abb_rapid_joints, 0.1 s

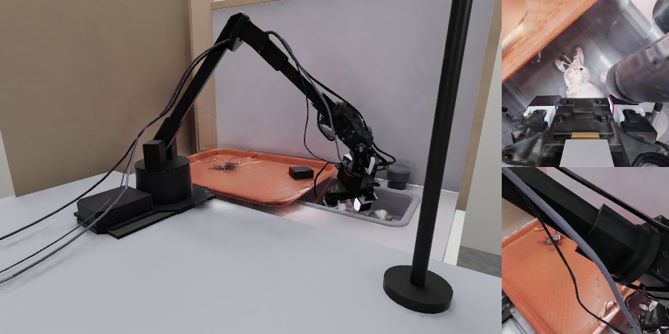R joints -56 35 8 27 53 -126, 253 -267 -24, 29 24 -93, 77 -63 8, 43. Camera -368 -502 257, 75 59 -29, 62 -79 -1
MoveAbsJ [-56.5,35.5,7.6,27.5,52.5,-125.7], vmax, fine, tool0;
g_MoveTo 43.0;

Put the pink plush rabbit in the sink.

MoveAbsJ [-56.3,36.0,7.8,27.3,52.6,-125.4], vmax, fine, tool0;
g_MoveTo 42.8;
